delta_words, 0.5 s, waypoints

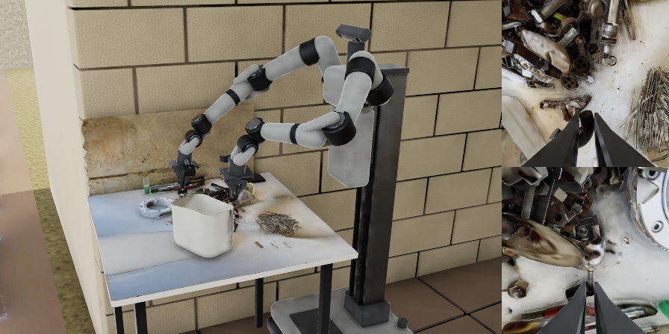R -263 782 1934, -12 99 -6, -94 -13 -32, 7. L -57 717 1694, -10 97 20, 92 2 39, 14. Camera 832, 0 34 94, 100 0 0

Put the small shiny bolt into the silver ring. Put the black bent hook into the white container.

R left 32 up 10 near 43 tipnear 6 cw 12 tipleft 7 close 7 L left 54 up 69 near 79 tipaway 2 ccw 8 tipleft 2 close 14
